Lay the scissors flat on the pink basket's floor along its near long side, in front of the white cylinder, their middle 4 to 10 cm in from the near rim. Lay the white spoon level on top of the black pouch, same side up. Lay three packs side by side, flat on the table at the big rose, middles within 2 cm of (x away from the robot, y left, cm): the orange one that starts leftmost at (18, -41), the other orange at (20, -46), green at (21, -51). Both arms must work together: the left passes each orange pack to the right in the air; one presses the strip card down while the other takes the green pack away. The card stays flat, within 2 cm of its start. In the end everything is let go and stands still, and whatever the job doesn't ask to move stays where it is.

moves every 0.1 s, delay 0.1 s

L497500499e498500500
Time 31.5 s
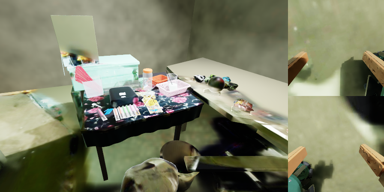C527 R598731260498597524600502499072e607628172 L390732235497598520600502502072e388620155 E500530

L491500497499499501500e494499500
L481501495498498502500e487498501
L471500494498497502500e479497501
L461499493498495503500e471494502
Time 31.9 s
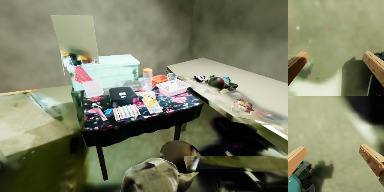C527 R598730260498597524600502499072e607628172 L385732235496598519600503504072e384620155 E500530

L452497494497494504500e465493504
L444494495497494505500e460490506
L436490498497493505500e455487508
L430486501497492506500e451484512
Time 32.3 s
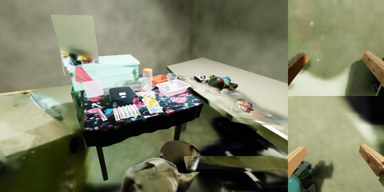C527 R598730260498597524600502499072e607628172 L360730233489598515598509515072e366615159 E500530

L424480507498491507500e448480515
L421474513499491508500e446475519
L420467519500491508500e445471524
L421460526501490508500e446466529
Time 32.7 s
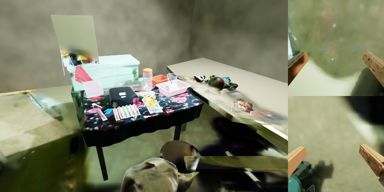C527 R598730260498597524600502499072e607628172 L332721238479597511595518527072e347607166 E500530

L422453534502489509500e448462534
L427447542504490509500e451458539
L434440551505490509500e455454544
L443435557505490508500e460451550
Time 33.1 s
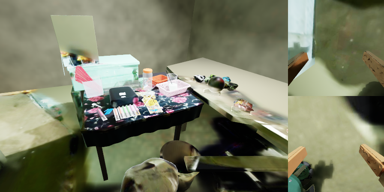C527 R598730260498597524600502499072e607628172 L298697256465593511584527546072e324588183 E500530

L453431564507491507500e466448554
L465428570508491507500e474446557
L478427573508492507500e482445560
L491426575509493506500e490444561
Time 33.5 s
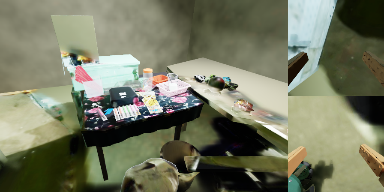C527 R598730260498597524600502499072e607628172 L283668284455588515574527561072e313566206 E500530

L504427577510493504500e498444562
L518431575509494503500e506445562
L532437571508496502500e514448562
L541436570509496502500e521449558
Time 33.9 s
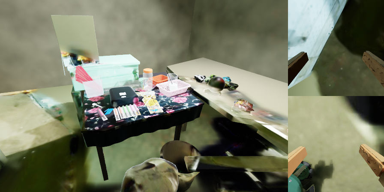C527 R598730260498597524600502499072e607628172 L288642312451584521567521571072e313546229 E500530

L551443564509497501500e528452556
L560452557507498500500e534456553
L565457549506498499500e539460549
L570462543506498499500e542464544
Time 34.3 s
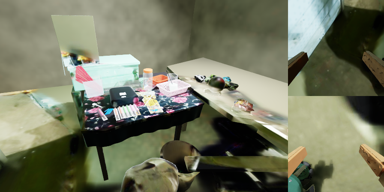C527 R598731260498597524600502499072e607628172 L312619338450582529563511577072e325526251 E500530

L571470534505498499500e544469540
L571476527504499499500e545473535
L569482520503500499500e545477530
L566487514502500499500e544481526
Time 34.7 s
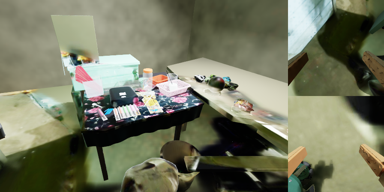C527 R598731260498597524600502499072e607628172 L346606352452581533560503580072e346512268 E500530

L560491508502499499500e541484521
L554494504e538487517
L547496501501500500500e533490514
L539499499e528493510
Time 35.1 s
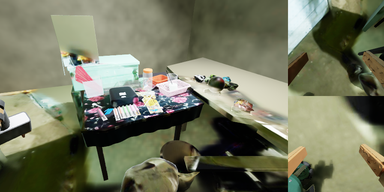C527 R598731260498597524600502499072e607628172 L369603354454582534559500580072e361506276 E500530

L530500498500500500500e522495508
L520500499e516496505
L511500499e509498503
L503500499e502499501
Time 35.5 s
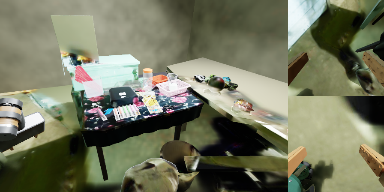C527 R598731260498597524600502499072e607628172 L379604353454582534560500580072e369504279 E500530

hold
L498500500
L498500501
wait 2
R502500500e501500500
R506499502e506499500
R513497503502501500500e512498499
R520494505e518496498
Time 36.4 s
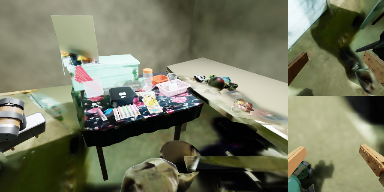C527 R601730261498597526600502499072e610628172 L379604353454582534559500580072e369504279 E500530

R526492506503501500500e523495499
R532489509504501501500e529493498
R537486509504501501500e534490498
R541482512505501500500e538487499
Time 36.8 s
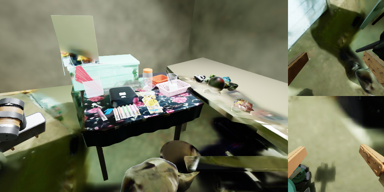C527 R611726264497595530600504497072e619626172 L379604353454582534559500580072e369504279 E500530

R544478514506501501500e542484499
R545472516506501501500e546480500
R546467517506501501500e548475501
R545462519507500502500e550470503
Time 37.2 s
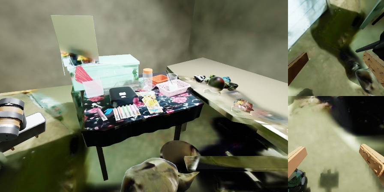C527 R631714271496592539600507496072e640616172 L379604353454582534559500580072e369504279 E500530

R544457520507499502500e551464504
R541452520507499502500e551459506
R536447521507499502500e550454508
R531443521506498503500e548448511
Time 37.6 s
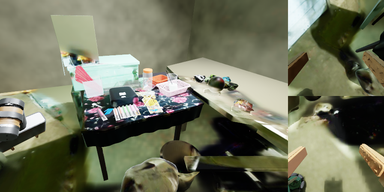C527 R647694280491587549599512497072e661600174 L379604353454582534559500580072e369504279 E500530

R525440522506497503500e545443514
R519437522505497503500e541438517
R511437519504496504500e536434520
R504436518503496504500e530429522
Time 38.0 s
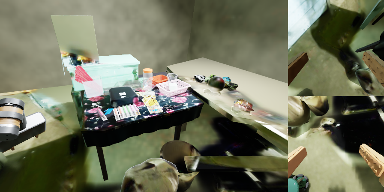C527 R655667290483581556598519502072e678574181 L379604353454582534559500580072e369504279 E500530

R498436517502497504500e524426525
R492438515501497504500e517424527
R486442511500497504500e509423529
R480445509499497504500e501422531
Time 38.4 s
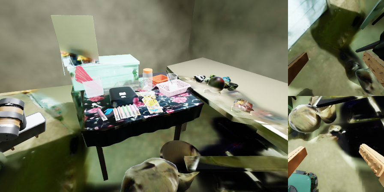C527 R652644295476579557597525506072e685548190 L379604353454582534559500580072e369504279 E500530

R476449506498498504500e493423534
R474453505497499503500e485423535
R472459501495500502500e477427536
R471464499495501502500e470431536
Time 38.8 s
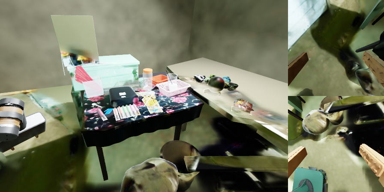C527 R641623298469579554594532506072e681516204 L379604353454582534559500580072e369504279 E500530

R471469497495502501500e463436535
R472475494494502500500e458441534
R473480493495503499500e453447533
R476484491495505498500e448452533
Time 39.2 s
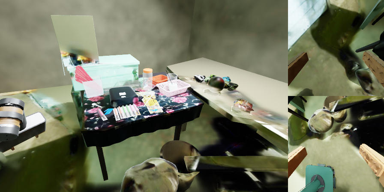C527 R628610297469581549593536500072e666490218 L379604353454582534559500580072e369504279 E500530

R477487490495507497500e444456531
R481490489496506495500e443463527
R485492489496506495500e442470523
R488494489496506495500e442475521
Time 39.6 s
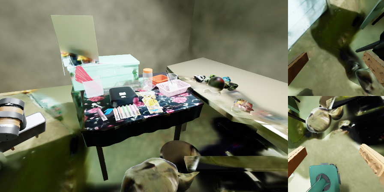C527 R619605293477586547594532488072e643473230 L379604353454582534559500580072e369504279 E500530

R492496488497507494500e442481519
R495497488498507493500e444485516
R497497489499506493500e447490513
R499497490500505493500e450493511
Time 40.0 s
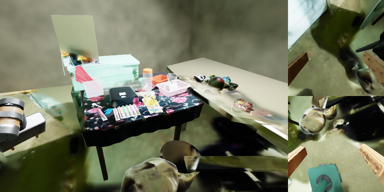C527 R616603288489588545595523477072e620465237 L379604353454582534559500580072e369504279 E500530

R501498490500505493500e453496509
R502497490500505493500e458498507
R503497491500505494500e462500505
R503497493501504495500e468501504
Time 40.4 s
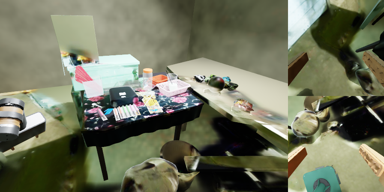C527 R617601284502589546594514469072e600463241 L379604353454582534559500580072e369504279 E500530

R503498494501503495500e474502503
R503498495501502496500e479502502
R502498497501501497500e485502501
R501499498e492501500
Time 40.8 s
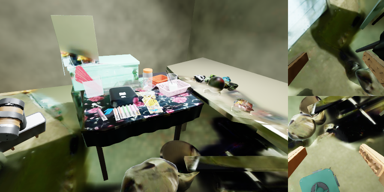C527 R618600282509587548593509465072e591464242 L379604353454582534559500580072e369504279 E500530

Re497500500
hold
hold
hold
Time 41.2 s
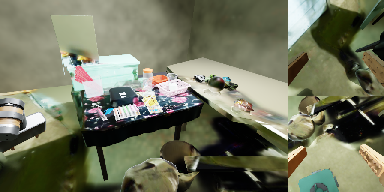C527 R618600282510587548593508465072e590464242 L379604353454582534559500580072e369504279 E500532

hold
E500610
E500610
E500568
E500518
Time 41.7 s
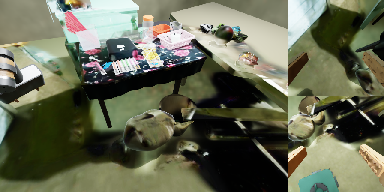C546 R621597275510587548593508465072e592460235 L382600346454582534559500581072e372501272 E500549

hold
hold
B505498500
B510497500
B514496501
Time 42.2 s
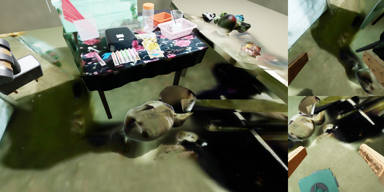C550 R619598279509587548594508466072e591461240 L380601349453582534559500581072e371502275 E500552

B518494501
B519494501
B520493501
B520494500
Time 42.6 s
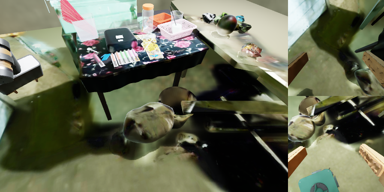C550 R618597281509587548594508466072e590461241 L379601350453582534559500581072e370501276 E500552

B520493500
B520493501
B519493501
B519494501
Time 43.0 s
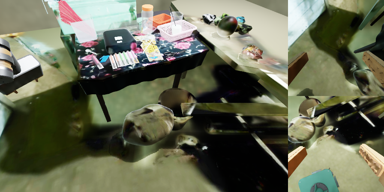C550 R618598276511587547593508464072e589462236 L381601351454582535561500579072e370502277 E500552

B519494501
B519494501
B520494501
B520493501
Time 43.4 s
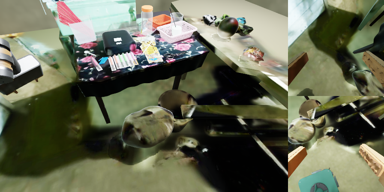C550 R621600281509587548594508467072e594464240 L381604347453582533558500582072e373504273 E500552

B520493501
B520493501
B519493500
B519494500
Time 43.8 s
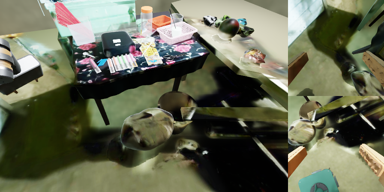C550 R618600278510587548593508465072e590463238 L379603350454582534559500580072e370504275 E500552

B519494501
B519494501
B520493501
B520493501
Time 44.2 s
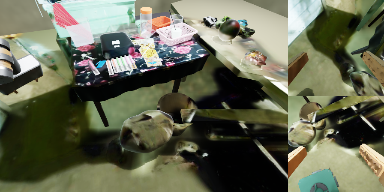C550 R621597282509587548594508466072e593460242 L382600351453582534559500581072e373501277 E500552

B520493501
B520493501
B519494501
B519494501
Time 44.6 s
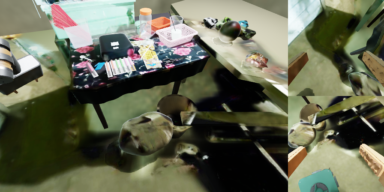C550 R618598280510587548594508466072e590462240 L379601350454582534559500581072e369502276 E500552

B519494501
B519494501
B520493501
B520493501
